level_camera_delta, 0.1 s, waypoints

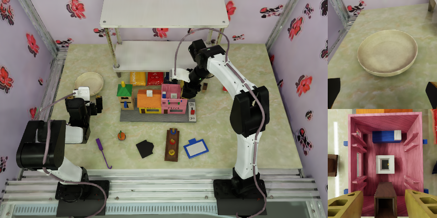R 84 806 543, -43 90 -2, 0 2 100, 42. L -345 862 541, -19 38 90, 98 16 14, 93. Camera 952, 0 87 49, 100 0 0

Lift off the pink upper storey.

R501501501503501498501 L500500500500500500500
